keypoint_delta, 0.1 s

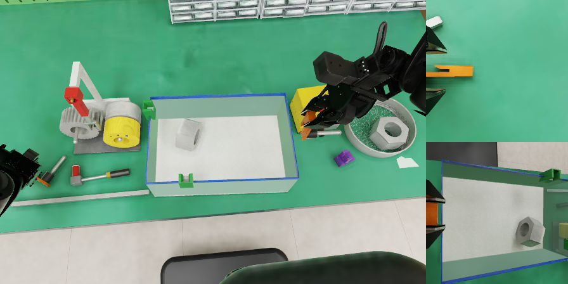R 226 625 345, -48 88 -2, -4 0 100, 26. L -519 794 274, -45 86 23, 46 0 89, 43. Camera 862, 0 91 42, 100 0 0

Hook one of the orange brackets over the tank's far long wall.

R498496501497499531501499480 L500500500502500504497500496
